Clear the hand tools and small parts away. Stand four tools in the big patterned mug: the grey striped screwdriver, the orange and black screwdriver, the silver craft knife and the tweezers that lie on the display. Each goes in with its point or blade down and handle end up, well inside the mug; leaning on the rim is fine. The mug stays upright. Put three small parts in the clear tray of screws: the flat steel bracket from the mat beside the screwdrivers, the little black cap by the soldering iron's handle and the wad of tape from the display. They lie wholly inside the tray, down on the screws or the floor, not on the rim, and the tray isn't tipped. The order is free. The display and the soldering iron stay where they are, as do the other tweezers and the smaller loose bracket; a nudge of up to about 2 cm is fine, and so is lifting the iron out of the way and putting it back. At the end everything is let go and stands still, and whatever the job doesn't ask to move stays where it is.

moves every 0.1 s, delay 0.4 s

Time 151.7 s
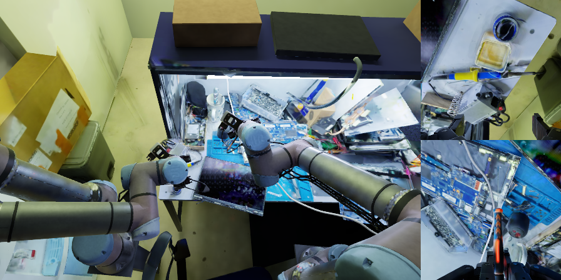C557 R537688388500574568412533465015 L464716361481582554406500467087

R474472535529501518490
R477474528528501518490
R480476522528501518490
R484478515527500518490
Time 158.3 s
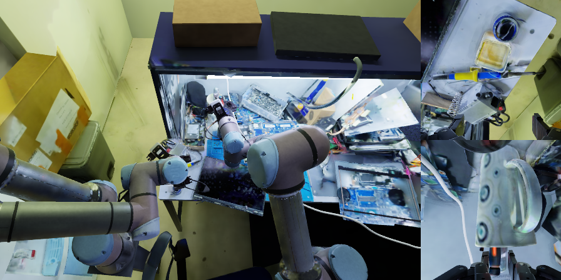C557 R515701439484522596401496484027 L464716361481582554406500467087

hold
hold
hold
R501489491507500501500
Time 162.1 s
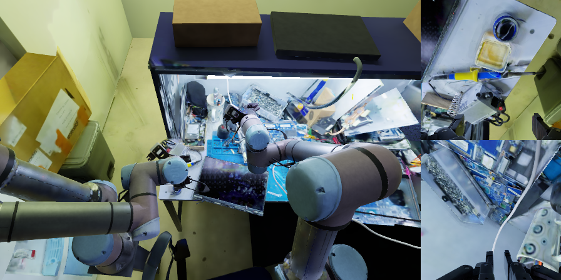C557 R542696418495552585417545467017 L464716361481582554406500467087

R547541417470486486500
R542540413470486488500
R537538409470485491500
R535539401469484493500
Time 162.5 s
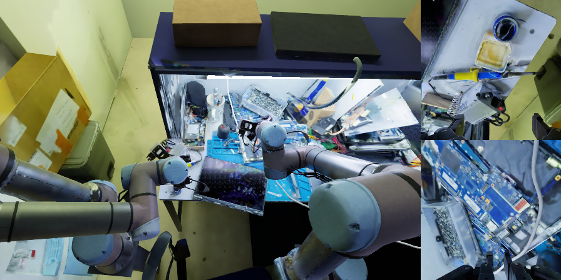C557 R557707403501574567432549446017 L464716361481582554406500467087

R532539395469484495500
R527537395470484497500
R522533400472486499500
R516528409475487500500
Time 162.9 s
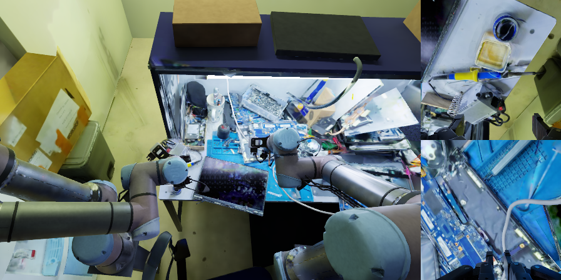C557 R570719378504591542447537424017 L464716361481582554406500467087

R512523421479489501500
R508517436483491502500
R505512453488494502500
R503507470492496501500
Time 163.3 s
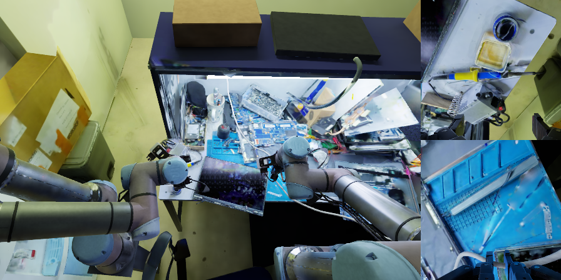C557 R576727356503598521458520412017 L464716361481582554406500467087

R501504483495498501500
R501502491
R500501496
R500501498
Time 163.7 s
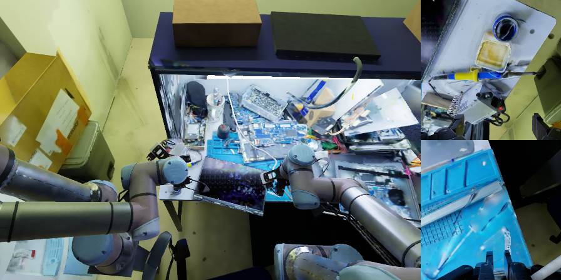C557 R578733337501600503466503406017 L464716361481582554406500467087

hold
hold
hold
R499503500500500500505
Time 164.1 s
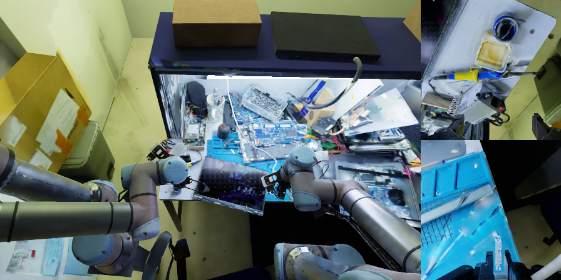C557 R578733334500600500467500406017 L464716361481582554406500467087

R499506500500499500505
R498508501501499500505
R497509501501499500505
R497509501
R497509501
R497509501
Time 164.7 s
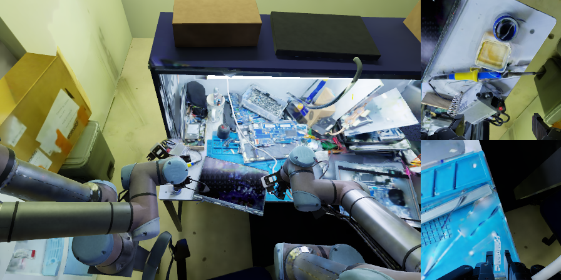C557 R578734334500600500467499406019 L464716361481582554406500467087

R497508501
R498507500
R498506500
R498505500
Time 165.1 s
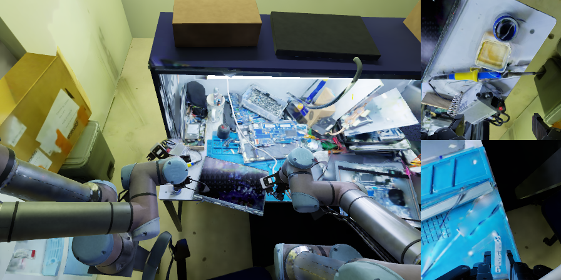C557 R578736334500600500468500405022 L464716361481582554406500467087

R499504500
R499504500
R499504501
R499504501
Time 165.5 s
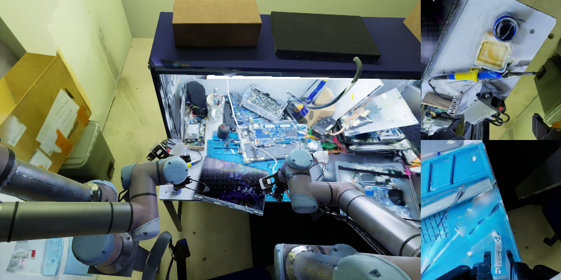C557 R577738334500600500468500405022 L464716361481582554406500467087

R499504501
R500504500
R500504500
R500504500
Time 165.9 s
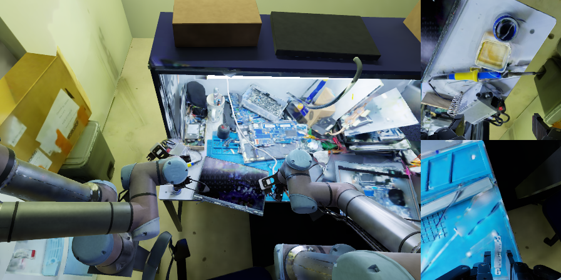C557 R577739334500600500468500405022 L464716361481582554406500467087

R500504500
R500504500
R500505501
R500504501
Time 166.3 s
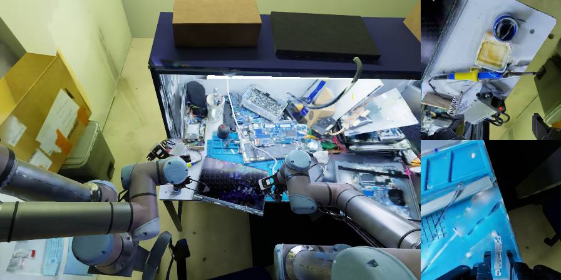C557 R577740334500600500468500405022 L464716361481582554406500467087

R500503501
hold
hold
hold
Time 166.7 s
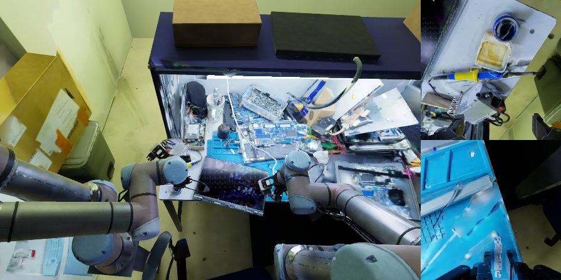C557 R577741334500600500468500405022 L464716361481582554406500467087

hold
hold
hold
hold
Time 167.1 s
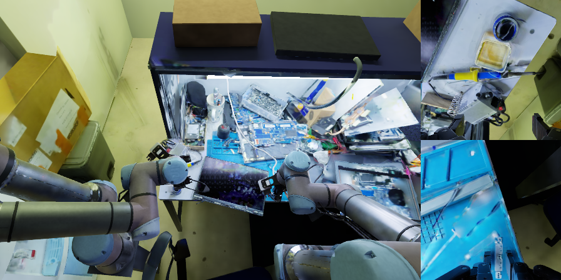C557 R577742334500600500468500405022 L464716361481582554406500467087

R500500500
R500501500
hold
R500502500
R500502500
R500502500
R500502500
R500502499
R500502499
R500502500
R500502500
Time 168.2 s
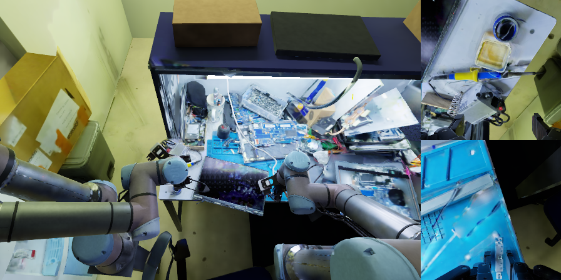C557 R577742334500600500468500405022 L464716361481582554406500467087

R500500500
hold
R500499500
R500498499
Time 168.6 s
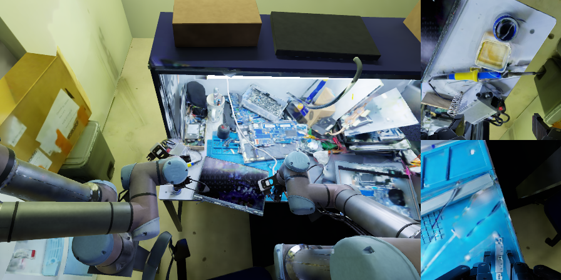C557 R577742334500600501468500405022 L464716361481582554406500467087

R500497500
R500497500
R500497501
R500498501
R500498501
R500498501
R500499501
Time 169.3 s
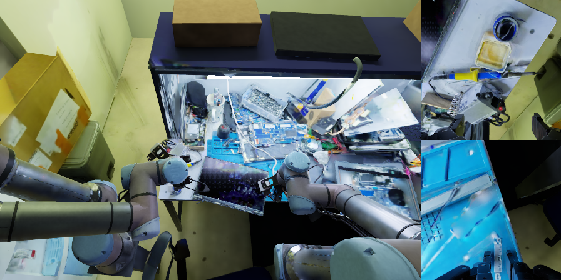C557 R577742334500600500468500405022 L464716361481582554406500467087

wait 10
R499501500
R499502500
hold
hold
hold
hold
hold
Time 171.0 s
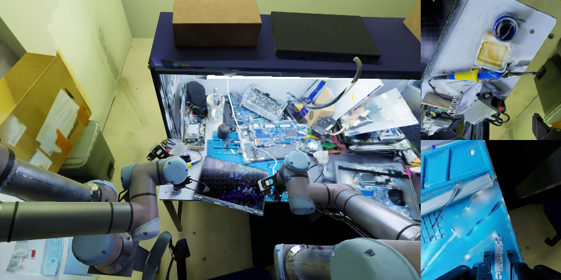C557 R577742334500600500468500405022 L464716361481582554406500467087

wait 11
R500500500500500500487
R500500500500500500487
R500500500500500500487
hold
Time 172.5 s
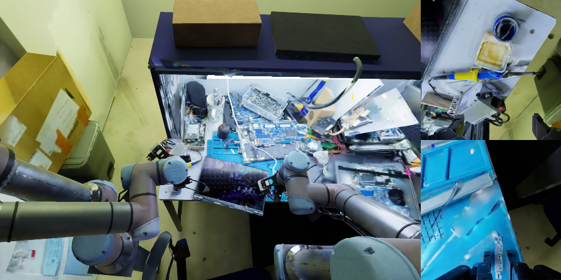C557 R577742334500600500468500405022 L464716361481582554406500467087

hold
hold
hold
hold
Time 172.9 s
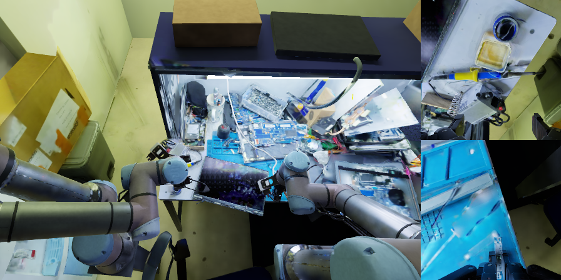C557 R577742334500600500468500405010 L464716361481582554406500467087

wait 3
R500487500
R500475500
R500475500
R500480501
R500487501
R500493501
R500496501
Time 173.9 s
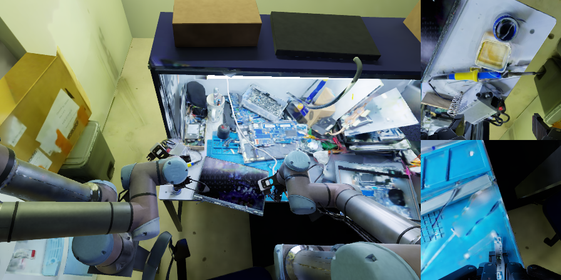C557 R577740334500600500468500405010 L464716361481582554406500467087

R500498501
hold
hold
hold
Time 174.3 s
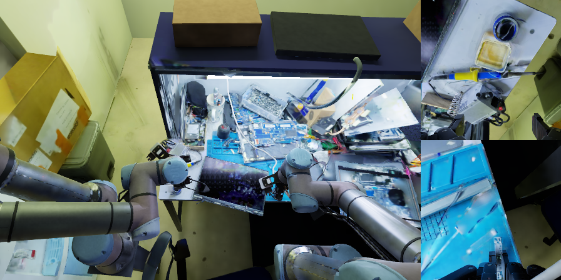C557 R577736334500600500468500405010 L464716361481582554406500467087

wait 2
R501500503501501500500
R501498510502503499500
R502495521504507499500
R504490536506511498500
R505486551509516497500
R506482566511521497500
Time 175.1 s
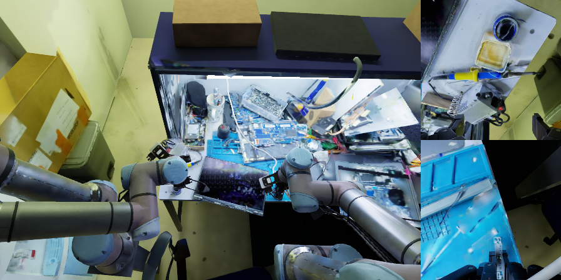C557 R577736334500600501468500405010 L464716361481582554406500467087

R506479579514525497500
R506477591517529497500
R505475601520533498500
R504473609522536500500
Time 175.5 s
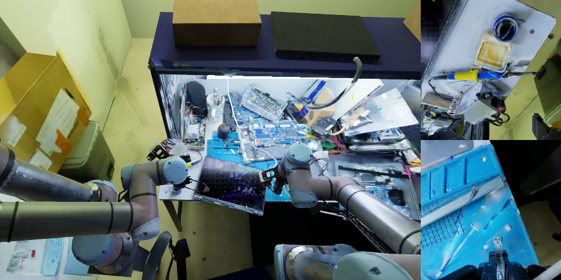C557 R578734342502600505460506408010 L464716361481582554406500467087

R502472615524538502500
R501472619526539504500
R499473621527540507500
R497474621528541509500
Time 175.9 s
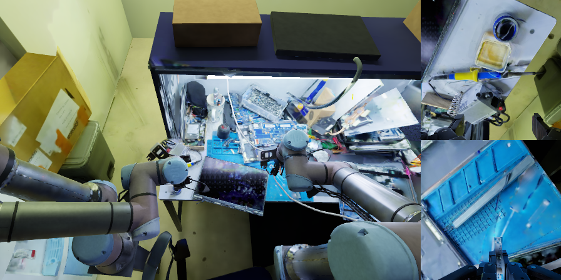C557 R580729359506599516444516419010 L464716361481582554406500467087

R495476618529541511500
R493477614530540513500
R492480607530538515500
R491482600529536516500
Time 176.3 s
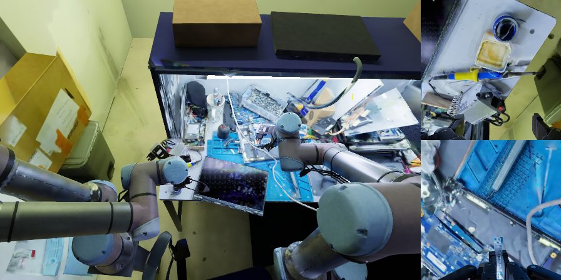C557 R581721391514593535419531450010 L464716361481582554406500467087

R490485592528533517500
R490488582526530518500
R490490572524527517500
R490493562522524516500
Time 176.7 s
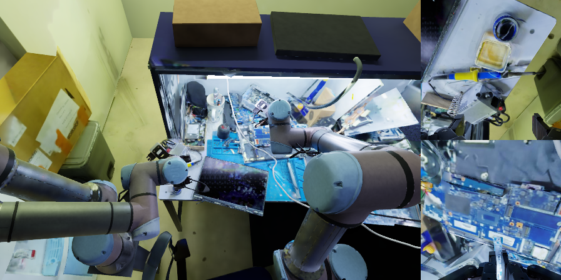C557 R580716419520584551405530488010 L464716361481582554406500467087

R491495551519520514500
R493496540515516512500
R494498528511511509500
R496499517507507506500
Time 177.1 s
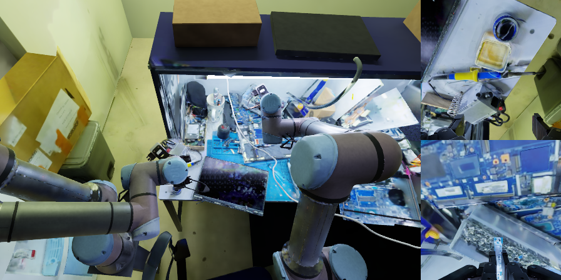C557 R579712440524574563403516518010 L464716361481582554406500467087

R498500510504504503500
R499501505502502502500
R499501502
hold
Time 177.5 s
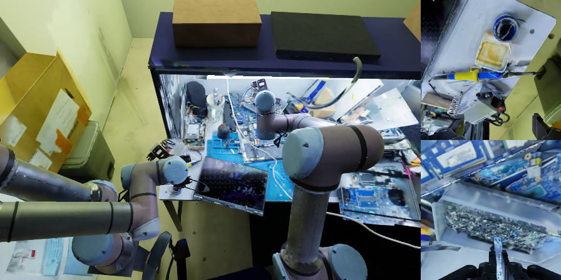C557 R577711450527567569406503533010 L464716361481582554406500467087

hold
hold
R500506502
R500512504
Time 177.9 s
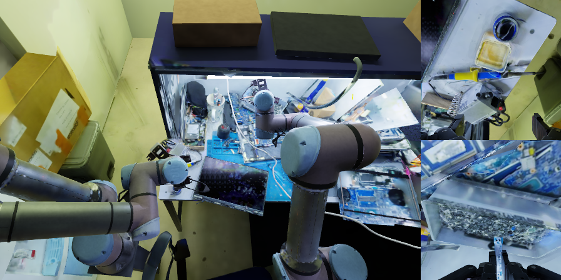C557 R577711452527566570407500536010 L464716361481582554406500467087

R501517506
R501516505
R501517506
R502518506
R502520507
